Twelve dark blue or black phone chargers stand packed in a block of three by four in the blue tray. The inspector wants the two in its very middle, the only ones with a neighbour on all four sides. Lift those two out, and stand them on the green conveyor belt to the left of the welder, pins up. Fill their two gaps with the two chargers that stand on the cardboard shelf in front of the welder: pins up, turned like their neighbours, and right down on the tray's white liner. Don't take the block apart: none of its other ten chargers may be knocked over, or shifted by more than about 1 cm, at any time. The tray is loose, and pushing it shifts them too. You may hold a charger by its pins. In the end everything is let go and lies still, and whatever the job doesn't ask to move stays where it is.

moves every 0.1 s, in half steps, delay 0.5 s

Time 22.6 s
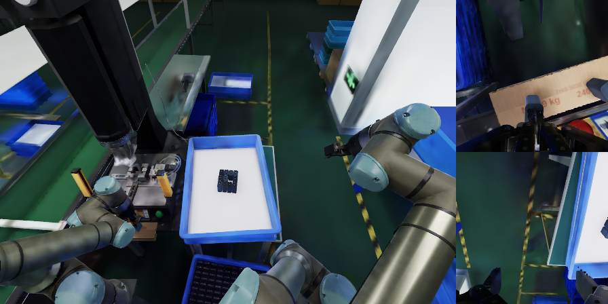C548 R593642370499588548400498501088 L389741355500600500406500534004

L500492500
hold
hold
hold
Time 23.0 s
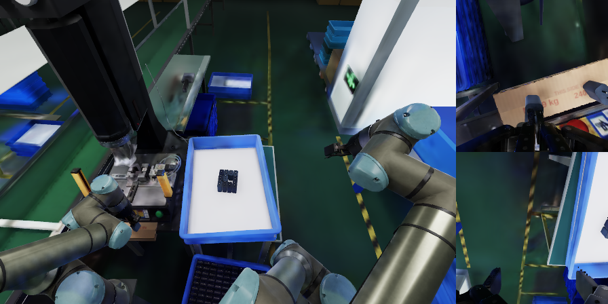C548 R593642370499588548400498501088 L389737353500600500406500534004

hold
L510492503
L537466510498498499496
L572430518498494499496
L602394515498492499496
L616370501500490500496
L615354480500490500496
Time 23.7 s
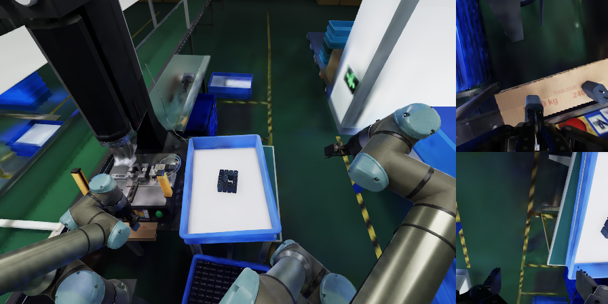C548 R593642370499588548400498501088 L389736353500600500406500534004

L604350462498488499496
L582360452498490499496
L556386453498492499496
L532426465
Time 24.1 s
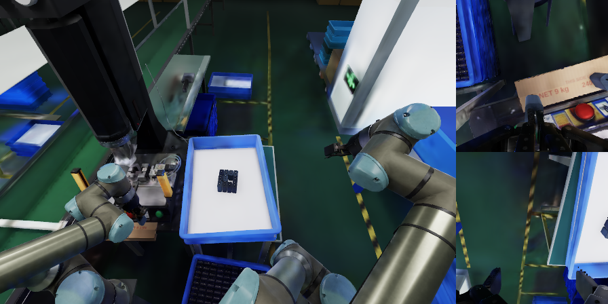C548 R593642370499588548400498501088 L405719355500600499404501530004

L513468483
L504492495
hold
hold
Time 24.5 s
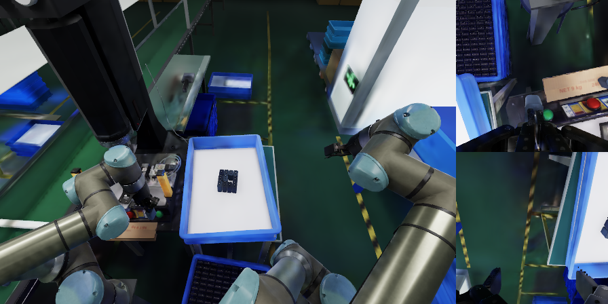C548 R593642370499588548400498501088 L421693347500600498403501523004

hold
L507498506
L526490520
L555478542500496500496
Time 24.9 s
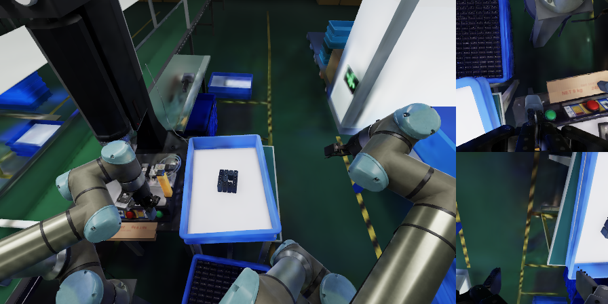C548 R593642370499588548400498501088 L422689345500600498403501523004

L586472565
L611472586500494500496
L633480605500494500496
L650494618498492499496
L660514627498494501496
L663536632498494501496
L660556633499494502496
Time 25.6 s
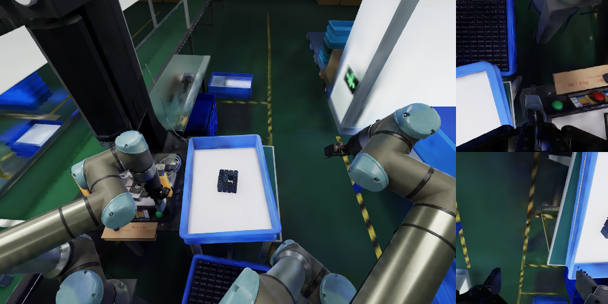C548 R593642370499588548400498501088 L433685354500600498402501521004

L651574629500492500496
L638586617500492500496
L619590601500494500496
L598586583498496499496
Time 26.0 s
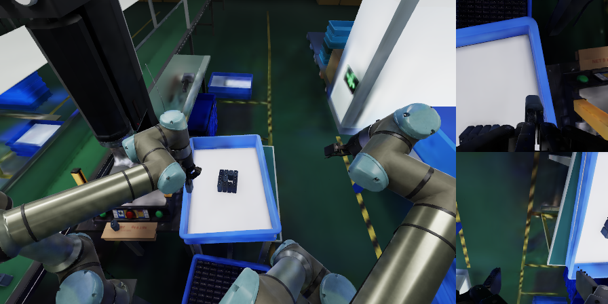C548 R593642370499588548400498501088 L461685375500600497401501517004

L570570561
L542546536
L519520515
L505506505
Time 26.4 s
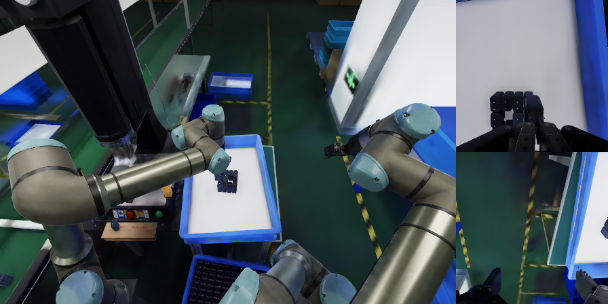C548 R593642370499588548400498501088 L491700400500600497401501512004

hold
hold
hold
L500508500
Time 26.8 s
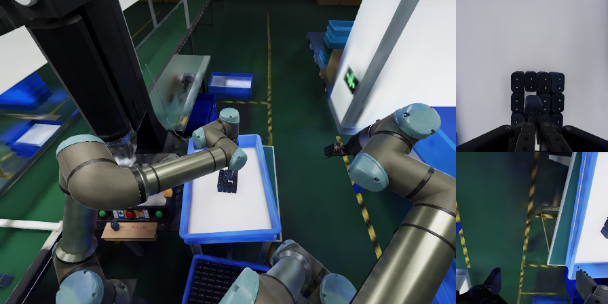C548 R593642370499588548400498501088 L500709408501600496401501511004

L500512500
L500516500
L501512498
L499512498
L499512498
L499512498
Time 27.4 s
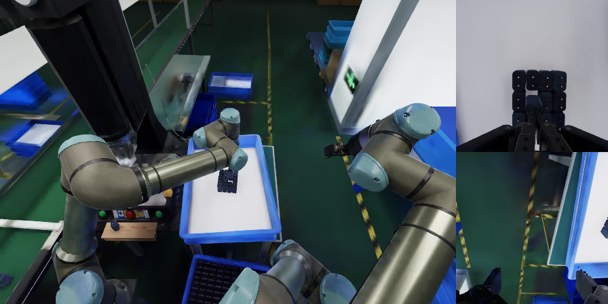C548 R593642370499588548400498501088 L501710409501600496401501511004

L499510498
L499510498
L499510498
L499510498
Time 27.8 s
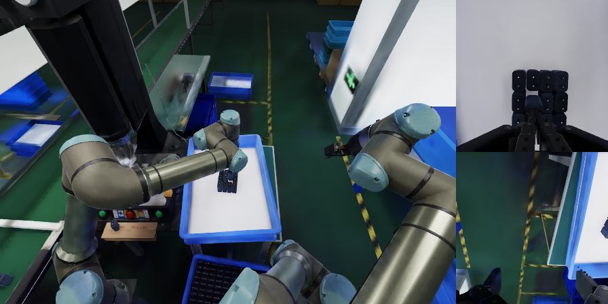C548 R593642370499588548400498501088 L501712409501600496401501511004

L499506498
L501506498
L501508498
L501508498
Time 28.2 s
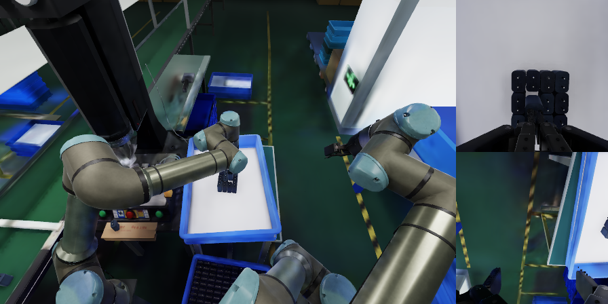C548 R593642370499588548400498501088 L501714409501600496401501511004

L499508498
L499508498
L499508498
L501506498
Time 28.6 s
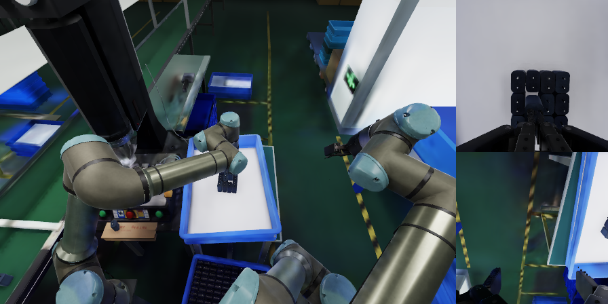C548 R593642370499588548400498501088 L501714409501600496401501511004

L501506498
L501508498
L501508498
L499510498
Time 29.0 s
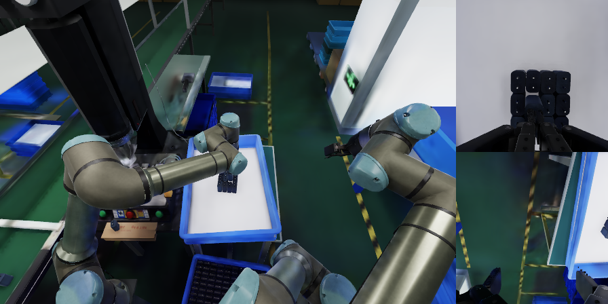C548 R593642370499588548400498501088 L501715409501600496401501511004

L499506498
L499504498
hold
hold
